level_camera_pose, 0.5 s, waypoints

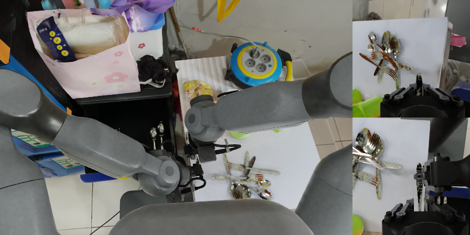R 71 911 208, 1 100 -6, -98 0 -19, 24. L 79 913 158, 45 88 15, -86 47 -19, 13. Camera 976, 0 93 36, 100 0 0
R518728302501600494402500481024 L520728290545588515414547481013

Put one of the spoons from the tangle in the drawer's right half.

R519722302502600495402501478024 L519728289545588515414547481000
